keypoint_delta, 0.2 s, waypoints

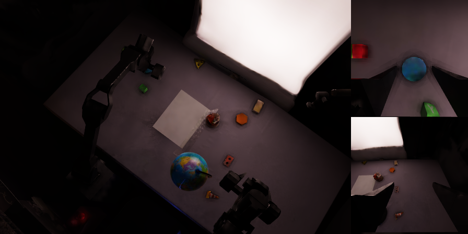R 256 1013 81, 50 64 58, 77 -1 -64, 86. L -126 1279 612, 14 95 29, 90 0 -43, 77. Camera 1297, 0 96 29, 100 0 0

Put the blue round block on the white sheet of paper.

R500500500500500500500500500 L500500500461501518537501482
